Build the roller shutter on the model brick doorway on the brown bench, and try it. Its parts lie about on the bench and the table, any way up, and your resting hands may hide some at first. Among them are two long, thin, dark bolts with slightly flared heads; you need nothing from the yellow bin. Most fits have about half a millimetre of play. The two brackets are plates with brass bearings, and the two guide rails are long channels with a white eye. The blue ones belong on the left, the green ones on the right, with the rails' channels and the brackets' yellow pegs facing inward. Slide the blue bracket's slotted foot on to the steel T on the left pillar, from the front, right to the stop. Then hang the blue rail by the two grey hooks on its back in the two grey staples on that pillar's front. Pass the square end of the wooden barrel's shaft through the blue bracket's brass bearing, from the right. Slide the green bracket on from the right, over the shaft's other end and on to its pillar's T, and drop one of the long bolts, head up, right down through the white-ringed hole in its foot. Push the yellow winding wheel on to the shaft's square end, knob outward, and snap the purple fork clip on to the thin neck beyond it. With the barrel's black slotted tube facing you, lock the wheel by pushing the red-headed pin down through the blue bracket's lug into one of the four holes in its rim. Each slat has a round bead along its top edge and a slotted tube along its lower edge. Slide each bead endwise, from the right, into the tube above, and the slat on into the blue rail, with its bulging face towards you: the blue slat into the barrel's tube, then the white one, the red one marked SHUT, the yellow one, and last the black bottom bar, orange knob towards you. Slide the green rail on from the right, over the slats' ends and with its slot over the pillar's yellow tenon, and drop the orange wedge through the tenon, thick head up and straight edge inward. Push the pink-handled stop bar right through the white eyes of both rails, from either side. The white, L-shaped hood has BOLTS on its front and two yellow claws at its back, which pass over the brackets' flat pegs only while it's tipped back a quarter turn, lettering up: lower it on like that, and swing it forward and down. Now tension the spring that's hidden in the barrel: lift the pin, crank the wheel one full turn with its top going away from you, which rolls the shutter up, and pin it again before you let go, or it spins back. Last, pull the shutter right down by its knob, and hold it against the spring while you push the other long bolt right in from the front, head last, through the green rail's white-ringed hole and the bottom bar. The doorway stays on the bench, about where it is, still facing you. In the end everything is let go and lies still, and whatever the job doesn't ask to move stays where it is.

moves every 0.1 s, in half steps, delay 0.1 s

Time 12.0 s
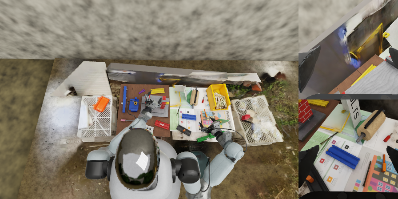C571 R602785304470558576593501537092e568764182 L513773355542523587576544452093e414778233

L596532398534540526500
L550566386533540513500
L519580381531542496500
L467602401515542484500e418460476
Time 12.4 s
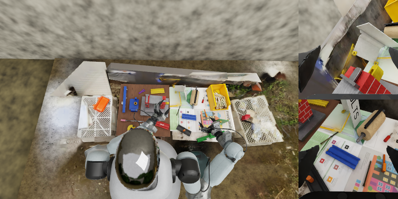C571 R602785304470558576593501537092e568764182 L534776334564509576552568448093e405775238

L444598418503546474500e430462493
L421578460486542475500
L419572483471540480500
L425542500464536484500
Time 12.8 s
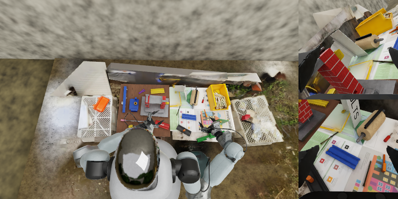C571 R602785304470558576593501537092e568764182 L523795316587492548543557430093e388765239

L430538506456536490500
L430524511455534493500
L427518514454532495500
L415518518452530496500
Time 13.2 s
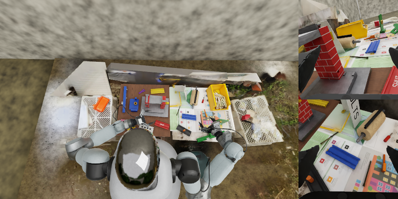C571 R602785304470558576593501537092e568764182 L508801317597496526526525407093e379756250

L403520523450528497500e487474528
L394532547451518508500e491484513
L392538571450508515500
L405536584454496528500
